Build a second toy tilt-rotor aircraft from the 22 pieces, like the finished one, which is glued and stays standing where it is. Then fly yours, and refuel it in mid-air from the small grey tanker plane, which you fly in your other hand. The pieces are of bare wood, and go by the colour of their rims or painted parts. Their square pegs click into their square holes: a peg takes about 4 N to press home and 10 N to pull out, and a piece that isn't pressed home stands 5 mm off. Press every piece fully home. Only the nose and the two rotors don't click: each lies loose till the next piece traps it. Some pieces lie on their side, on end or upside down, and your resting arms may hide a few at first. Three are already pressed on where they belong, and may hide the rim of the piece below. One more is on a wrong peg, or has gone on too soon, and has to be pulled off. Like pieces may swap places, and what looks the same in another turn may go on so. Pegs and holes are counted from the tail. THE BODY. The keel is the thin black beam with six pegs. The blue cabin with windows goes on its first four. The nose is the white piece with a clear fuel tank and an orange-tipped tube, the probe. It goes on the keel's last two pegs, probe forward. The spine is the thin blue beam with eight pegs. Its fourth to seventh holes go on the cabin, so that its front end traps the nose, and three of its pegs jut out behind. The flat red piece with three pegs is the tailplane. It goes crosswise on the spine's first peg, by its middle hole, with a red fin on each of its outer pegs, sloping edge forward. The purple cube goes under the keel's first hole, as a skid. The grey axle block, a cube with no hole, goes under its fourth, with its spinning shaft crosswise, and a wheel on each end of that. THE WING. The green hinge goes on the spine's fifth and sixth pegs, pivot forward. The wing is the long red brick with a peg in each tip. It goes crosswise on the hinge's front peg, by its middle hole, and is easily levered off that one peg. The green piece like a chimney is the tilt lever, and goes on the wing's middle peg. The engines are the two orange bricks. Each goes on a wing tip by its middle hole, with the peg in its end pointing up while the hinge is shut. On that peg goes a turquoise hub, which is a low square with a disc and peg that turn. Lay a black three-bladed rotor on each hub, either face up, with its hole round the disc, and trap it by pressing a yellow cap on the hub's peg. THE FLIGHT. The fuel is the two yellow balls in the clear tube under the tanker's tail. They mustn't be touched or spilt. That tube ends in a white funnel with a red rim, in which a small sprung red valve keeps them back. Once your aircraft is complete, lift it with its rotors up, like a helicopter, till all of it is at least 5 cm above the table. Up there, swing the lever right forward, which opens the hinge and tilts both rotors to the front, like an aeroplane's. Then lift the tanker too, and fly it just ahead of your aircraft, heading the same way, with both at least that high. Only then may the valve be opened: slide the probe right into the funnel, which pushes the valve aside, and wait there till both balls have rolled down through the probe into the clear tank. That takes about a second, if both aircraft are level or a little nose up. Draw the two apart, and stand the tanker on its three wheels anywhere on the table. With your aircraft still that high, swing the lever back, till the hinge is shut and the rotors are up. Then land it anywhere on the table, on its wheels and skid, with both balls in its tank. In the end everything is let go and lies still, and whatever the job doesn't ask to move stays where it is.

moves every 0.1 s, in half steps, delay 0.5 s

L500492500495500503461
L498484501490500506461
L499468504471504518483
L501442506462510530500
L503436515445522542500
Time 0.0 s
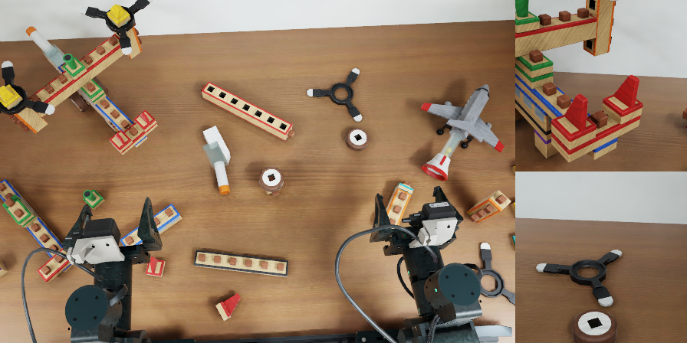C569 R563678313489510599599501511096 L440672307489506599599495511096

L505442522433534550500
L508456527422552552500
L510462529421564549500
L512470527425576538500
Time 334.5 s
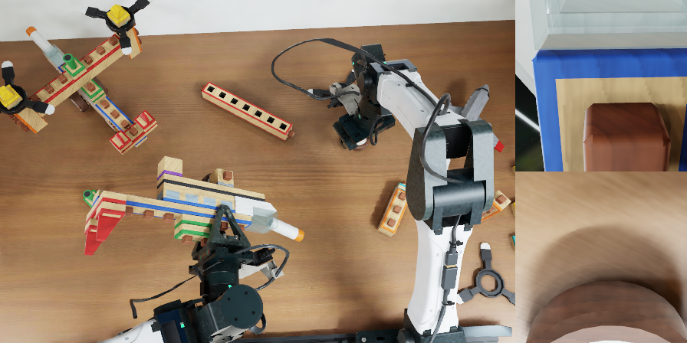C569 R555723360501600500587499550075 L483677304492512599447583485032

R500498500500502502460
R500498500500502502460
R500498500500502500460
R500498500500500500460
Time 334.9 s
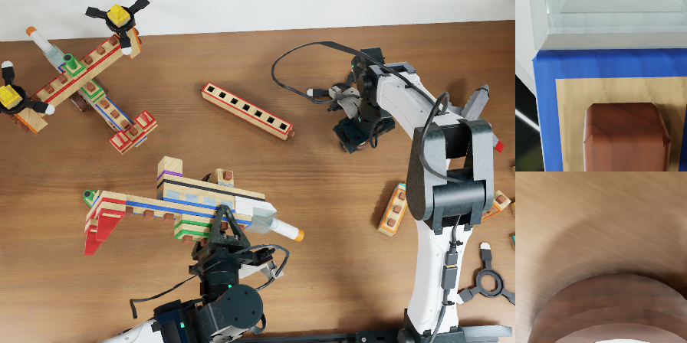C569 R555724359501600500586499551075 L483677304492512599447583485032

R500498500500500500460
hold
hold
hold
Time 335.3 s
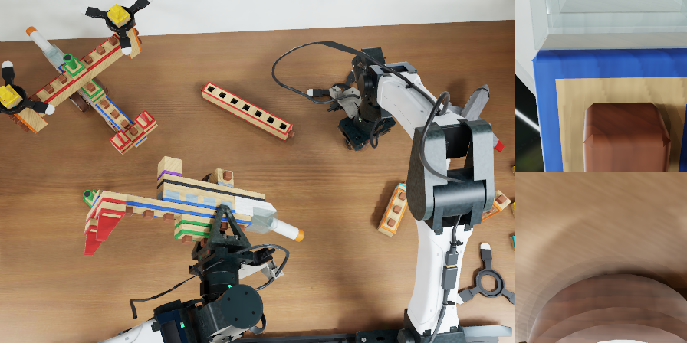C569 R556724359501600500586499551051 L483677304492512599447583485032

hold
R498482508504500501490
R498466516508500502490
R493436521512500503490
R487404528514500503490
R465382527517500506490
R441374523520500511490
R416382507516506518490
R392390495512512526490
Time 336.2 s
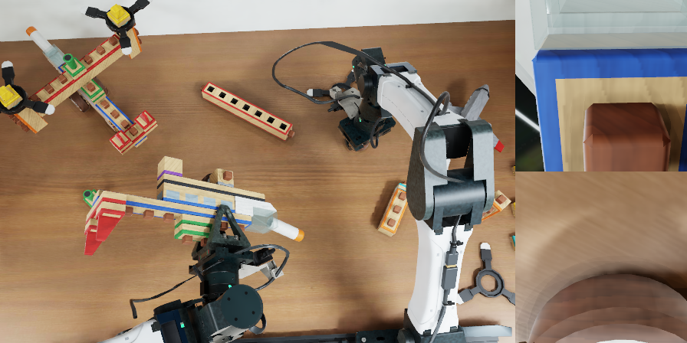C569 R556723358501600498586500551051 L483677304492512599447583485032

R373388482509518533490
R362380474508524537490
R357372462504526542490
R357368454500530545490
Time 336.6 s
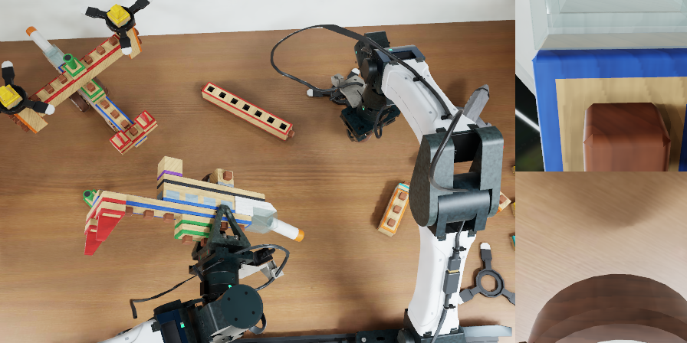C569 R553710359500600500586500550051 L483677304492512599447583485032

R362368439493530546490
R366368432489530545490
R373368419484530543490
R381368410481528545490
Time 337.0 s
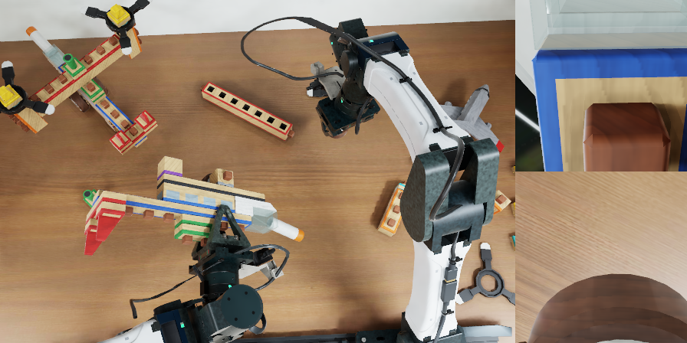C569 R534695353487599501589511543051 L483677304492512599447583485032

R396376408478526540490
R409384407475524537490
R423408416474522531490
R436426421473518527490
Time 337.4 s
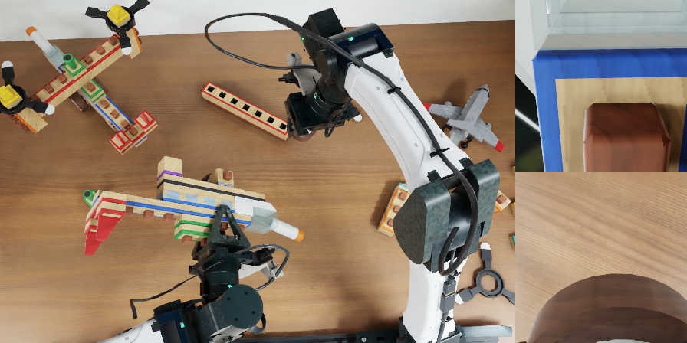C569 R515679342470595497591529530051 L483677304492512599447583485032

R448462432475514519490
R455492438477512511490
R459508457484508508490
R463514473490506508490
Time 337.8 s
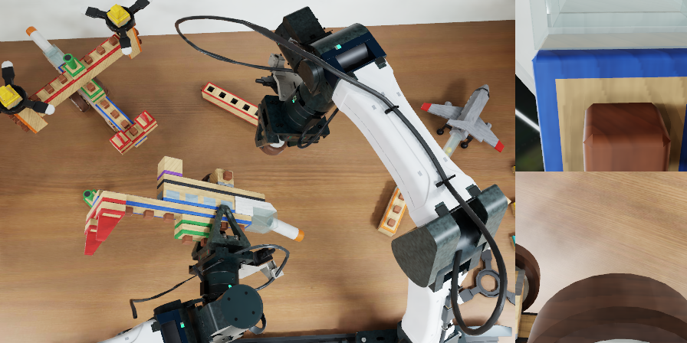C569 R502665328456589490588545514051 L483677304492512599447583485032

R470500489498506510490
R477488493500504508490
R483478492502502509490
R486478490502500509490
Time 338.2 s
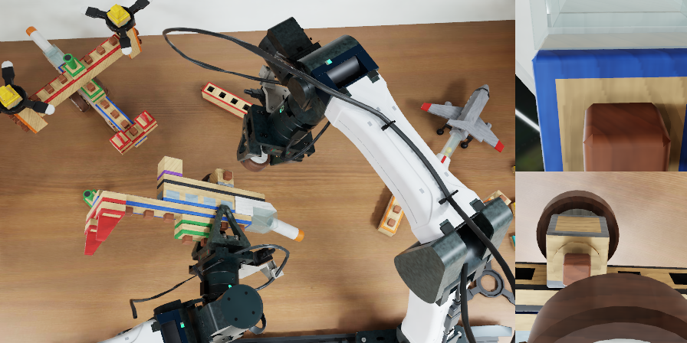C569 R496664321451586484587550504051 L483677304492512599447583485032

R486478489502498509490
R487480487502498509490
R487480487502498509490
R489480485501496506490
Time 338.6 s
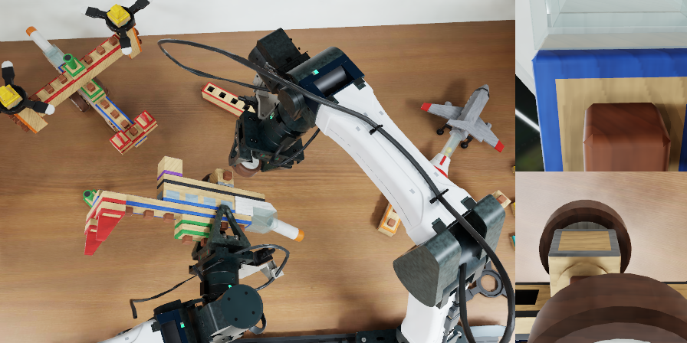C569 R493667321450585484586551500051 L483677304492512599447583485032

R491482488501496506490
R494488492
R497492497
R498494500
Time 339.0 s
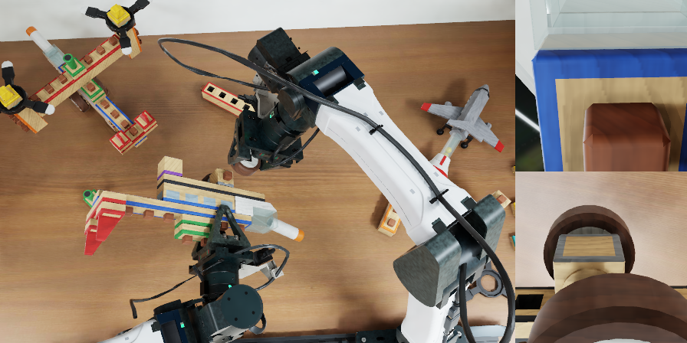C569 R493667322449585485586551499051 L483677304492512599447583485032

hold
hold
hold
R499508494499498498490
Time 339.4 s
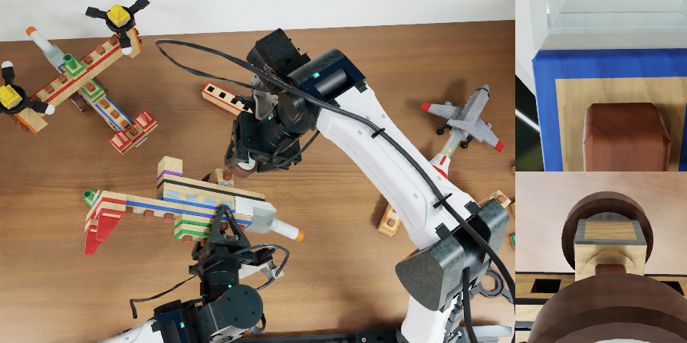C569 R492665320447583484584554500051 L483677304492512599447583485032

R499518487
R493530486499496498490
R489540485
R488538491499496498490
R491530496
R495520503500502500490
R496516507500504500490
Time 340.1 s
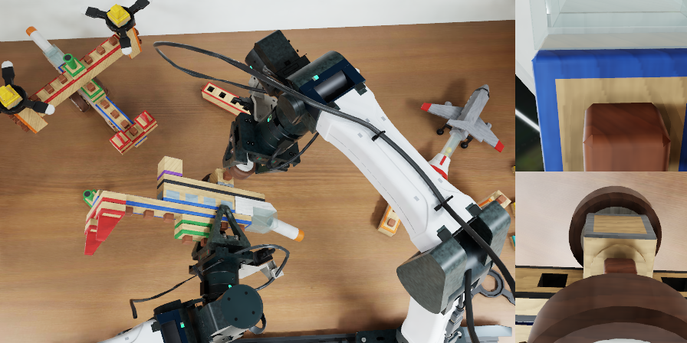C569 R490666319447583484584554502051 L483677304492512599447583485032

R499514504
R502510500
R502510500
R502510500
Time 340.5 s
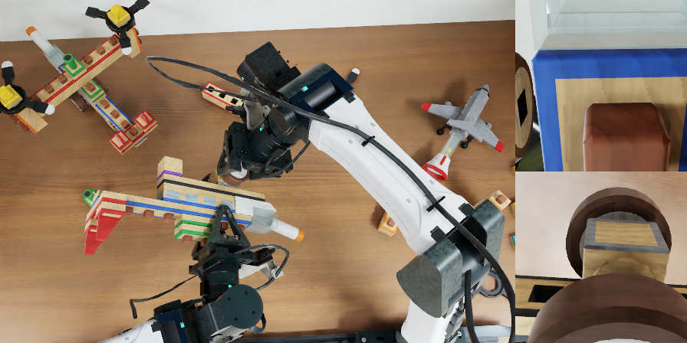C569 R488669318446582484583556505051 L483677304492512599447583485032

R502510500
R502510500
R502510499
R502510499
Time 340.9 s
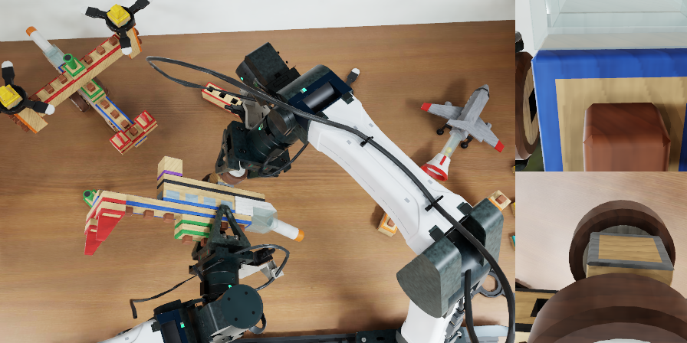C569 R487669319445582485583556504051 L483677304492512599447583485032

R502508500
R502504500
hold
hold
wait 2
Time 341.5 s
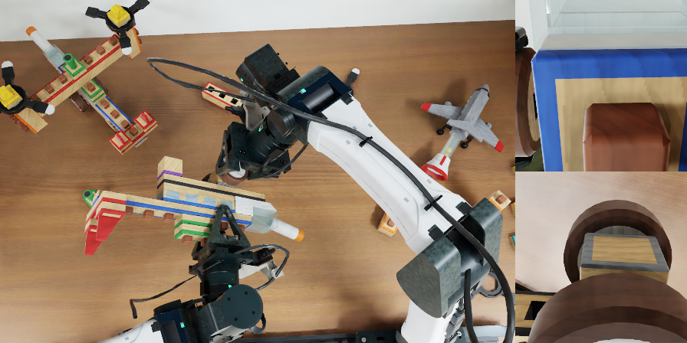C569 R488670318446582484583555503051 L483677304492512599447583485032

R501498504
R502494509502502500490
R504500501500500500490
R505506495497498497490
R502506499499500498490
R500504502
R499504504
R499504504
R499504504
R499504504
R499504504
R499504504
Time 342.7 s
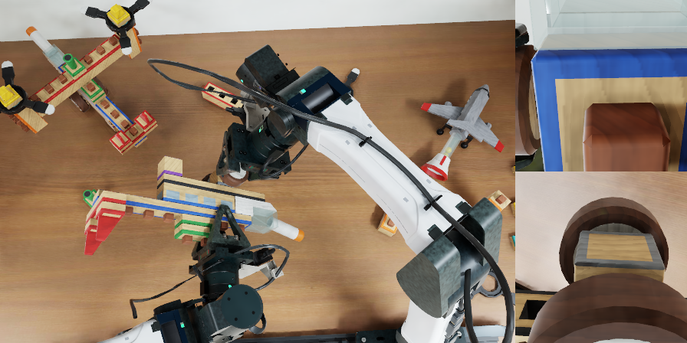C569 R488671318446583484584555502051 L483677304492512599447583485032

R499504504
R499504504
hold
hold
R500494502
R500496502
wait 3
L502498500
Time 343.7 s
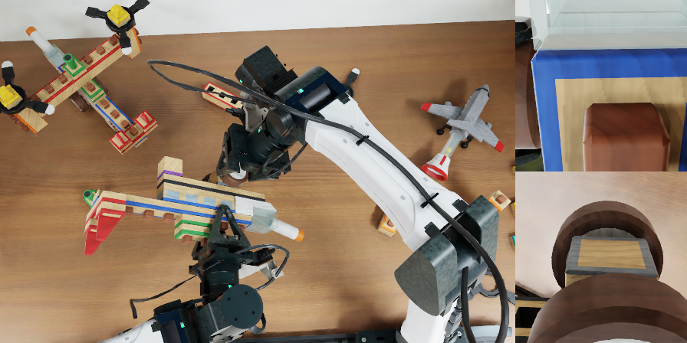C569 R488671318447583483584554502051 L483677304492512599447583485032

L502494500500500498490
L504490501501500496490
L506488501
L505486503503500495490
L506486501504500493490
L506488501503500495490
L502492500
L502492500
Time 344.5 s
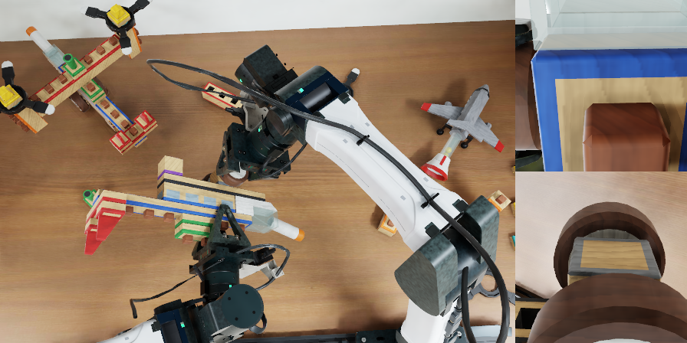C569 R488671318447583483584554502051 L483676304492512599446583485032

L502492500
L502492500
L502492500
L502494500
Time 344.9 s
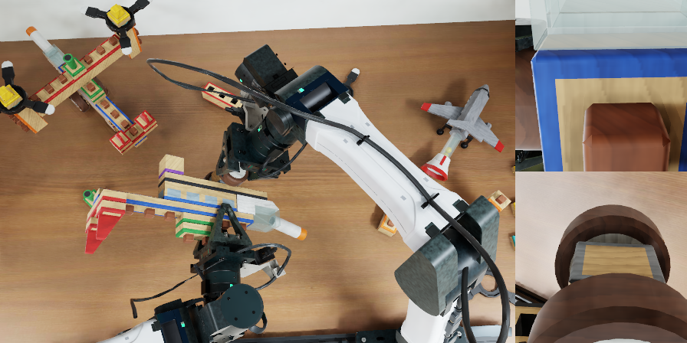C569 R488671319447583483584554502051 L484675304493512599448584486032

L500494500
L500494500
L500494500
L500494500
L500494500
L500494500
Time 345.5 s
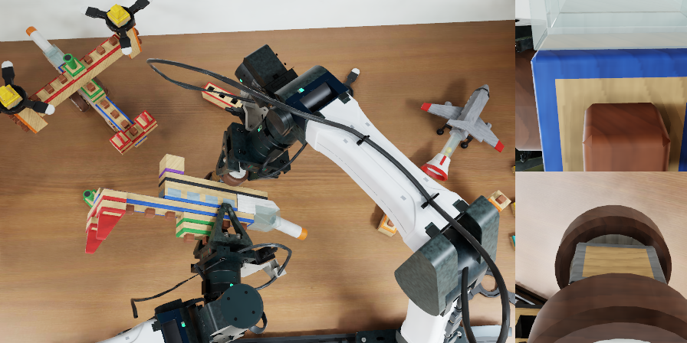C569 R488671319447583483584554502051 L484675304493512599448584486032

L500494500
L500496500
L500496500
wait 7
R498508491500498498490 L504492501501500496490
R495514485497496497490 L506488499
R494528480496496493490 L516476500505504487490
R493544478492496490490 L524466502507508477490
R492550480493496488490 L531460501507512471490
R491564477489496485490 L537456500508514465490
R497570477485498486490 L539454501507516461490
R506574475482498488490 L543452502508518457490
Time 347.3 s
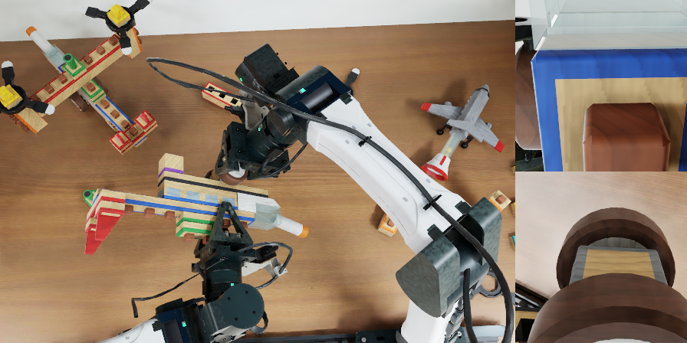C569 R487670318445582484583556503051 L484673304492511599449585487032

R495572468482496488490 L543454502508518457490
R486568464484494488490 L541456501508518457490
R480572479483494484490 L539458501506516456490
R476576490485496478490 L539460501506516456490
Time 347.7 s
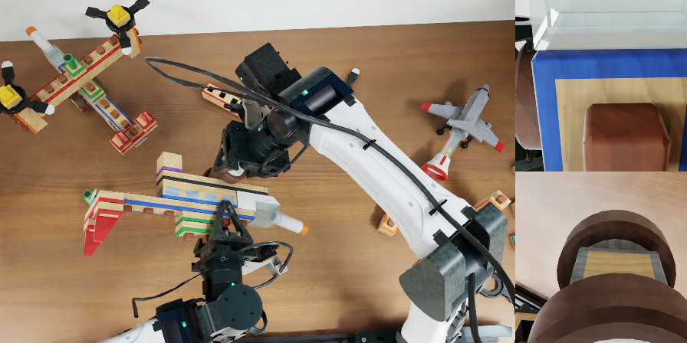C569 R487668319444582488582556505051 L484672304491509599449585488032

R488580491479496477490 L539460501506516456490
R502584490474498478490 L543462502506520458490
R504582476477494482490 L543464500505520460490
R500580465478492487490 L541466501504518464490
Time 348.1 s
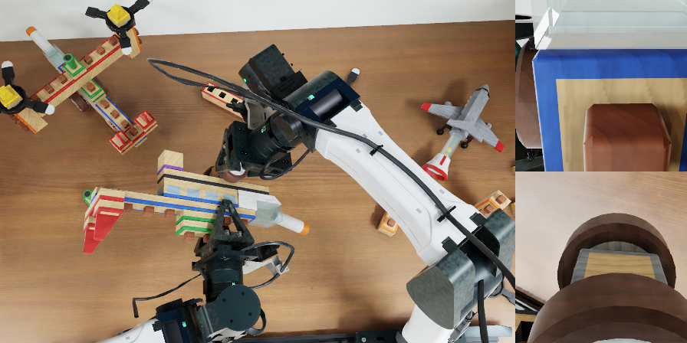C569 R487667319444582490582557506051 L484671305491508599449585489032

R496568474484494490490 L529482501502514474490
R489556487487496495490 L516498502500510484490
R487542493488496497490 L500520502494502499490
R490528498491498502490 L485542501491498512490
